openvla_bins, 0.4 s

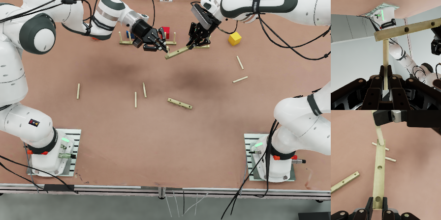R 116 -302 1148, -56 58 59, -47 -81 34, 17. L 3 -266 1073, 75 64 -15, 66 -75 11, 8. Camera 1169, 2 -40 -91

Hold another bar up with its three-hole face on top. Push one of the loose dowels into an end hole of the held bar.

129 128 129 129 128 127 0 128 129 128 128 128 128 0
